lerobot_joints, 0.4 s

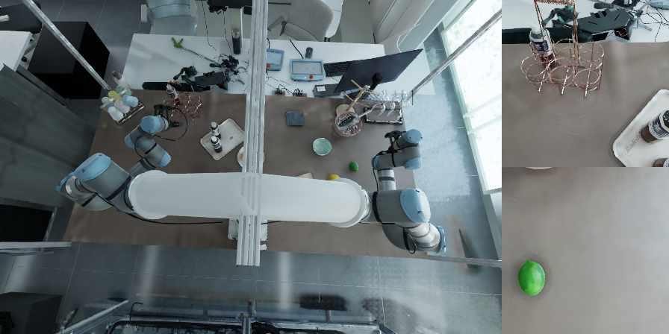R joints 93 -103 107 -94 127 -12, 394 -856 255, 2 -14 -99, 17 -98 14, 88. L joints -63 -91 -135 -95 -109 -48, 497 464 386, 49 0 -87, -1 -100 0, 88. Camera -142 -11 1583, 31 0 -95, 4 -100 1
{"right_j1.pos": 92.8, "right_j2.pos": -103.3, "right_j3.pos": 107.5, "right_j4.pos": -94.1, "right_j5.pos": 126.8, "right_j6.pos": -11.8, "right_grip.pos": 100, "left_j1.pos": -63.0, "left_j2.pos": -90.8, "left_j3.pos": -134.5, "left_j4.pos": -95.5, "left_j5.pos": -109.2, "left_j6.pos": -47.8, "left_grip.pos": 100}

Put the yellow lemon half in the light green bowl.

{"right_j1.pos": 92.6, "right_j2.pos": -104.0, "right_j3.pos": 110.8, "right_j4.pos": -97.0, "right_j5.pos": 127.3, "right_j6.pos": -8.2, "right_grip.pos": 100, "left_j1.pos": -63.3, "left_j2.pos": -90.7, "left_j3.pos": -134.6, "left_j4.pos": -95.6, "left_j5.pos": -109.3, "left_j6.pos": -47.7, "left_grip.pos": 100}
